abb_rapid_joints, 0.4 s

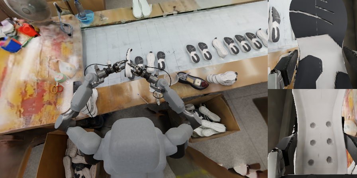R joints -36 50 -2 103 145 -23 8, 566 14 281, 51 86 10, 2 10 -99, 71. L joints 20 -44 9 -96 -152 31 -17, 593 20 283, 44 -90 -9, -1 -10 99, 71. Camera 44 -2 1119, 37 -2 -93, -6 -100 0
T_ROB_R: MoveAbsJ [-36.1,50.4,-1.7,102.8,144.6,-23.0,7.9], vmax, fine, tool0;
T_ROB_R: g_MoveTo 71.1;
T_ROB_L: MoveAbsJ [20.3,-44.2,8.9,-95.8,-152.4,31.4,-17.3], vmax, fine, tool0;
T_ROB_L: g_MoveTo 71.0;

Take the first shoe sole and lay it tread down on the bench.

T_ROB_R: MoveAbsJ [-36.1,50.4,-2.0,102.8,144.4,-22.9,7.6], vmax, fine, tool0;
T_ROB_R: g_MoveTo 51.9;
T_ROB_L: MoveAbsJ [20.2,-44.2,8.9,-95.9,-152.6,31.4,-17.1], vmax, fine, tool0;
T_ROB_L: g_MoveTo 90.7;
